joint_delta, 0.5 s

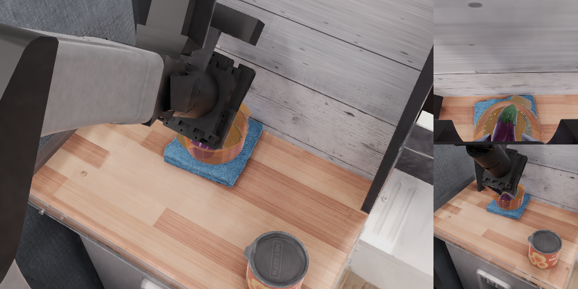R joints 12 92 46 -4 8 9, 361 58 45, 65 -1 -76, -1 -100 0, 41. Camera 10 -169 600, 49 30 -81, 52 -85 0

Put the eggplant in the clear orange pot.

R513382528359512513501
